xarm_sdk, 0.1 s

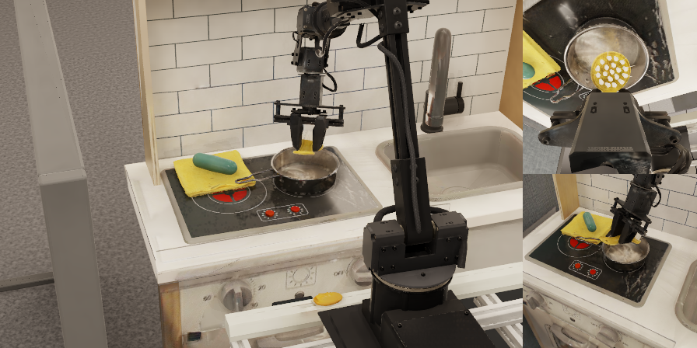R 326 17 75, -36 16 -92, -42 -91 1, 21. Camera -665 336 640, 83 -21 -51, -25 -97 0
arm.set_servo_cartesian([325.8, 17.0, 74.8, 179.4, 23.4, -24.8])
arm.set_gripper_position(312)

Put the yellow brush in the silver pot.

arm.set_servo_cartesian([326.9, 17.0, 59.7, 179.5, 23.0, -24.7])
arm.set_gripper_position(0)
